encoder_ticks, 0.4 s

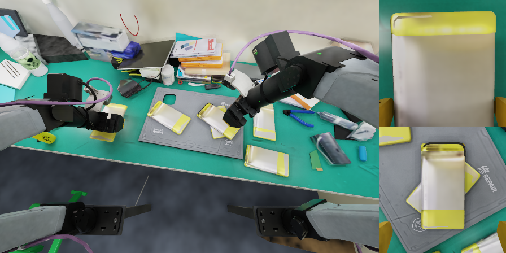R joints 22 91 73 -51 -12 -27, 322 -146 144, 24 32 -92, 78 -63 -1, 93. L joints 1 84 45 -28 4 10, 317 302 60, 40 -8 -91, -18 -98 0, 84. Camera 58 1 552, 43 0 -90, 1 -100 0
2296,3084,2877,1468,1914,1739,93,2057,3001,2565,1731,2099,2166,84

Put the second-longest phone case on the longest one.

2318,3134,2822,1601,1920,1764,93,2057,3001,2565,1731,2099,2166,72
